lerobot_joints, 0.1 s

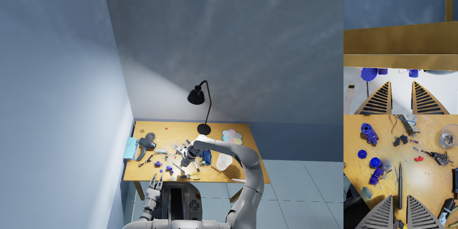R joints 22 -33 -113 -102 124 -59 -22, 474 -31 93, 12 16 -98, 80 -60 0, 25. L joints 133 -10 -5 -108 -175 30 22, 401 149 41, 97 -22 -4, 22 97 1, 39. Camera -68 74 1279, 67 -1 -74, 2 -100 3
{"right_j1.pos": 22.2, "right_j2.pos": -32.9, "right_j3.pos": -113.4, "right_j4.pos": -101.8, "right_j5.pos": 123.8, "right_j6.pos": -59.3, "right_j7.pos": -22.4, "right_grip.pos": 21, "left_j1.pos": 133.0, "left_j2.pos": -10.3, "left_j3.pos": -4.7, "left_j4.pos": -108.1, "left_j5.pos": -175.2, "left_j6.pos": 29.6, "left_j7.pos": 21.6, "left_grip.pos": 33}

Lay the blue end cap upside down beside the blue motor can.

{"right_j1.pos": 22.2, "right_j2.pos": -32.9, "right_j3.pos": -113.4, "right_j4.pos": -101.8, "right_j5.pos": 123.8, "right_j6.pos": -59.3, "right_j7.pos": -22.4, "right_grip.pos": 22, "left_j1.pos": 133.2, "left_j2.pos": -10.5, "left_j3.pos": -4.8, "left_j4.pos": -108.3, "left_j5.pos": -175.4, "left_j6.pos": 29.9, "left_j7.pos": 21.9, "left_grip.pos": 33}
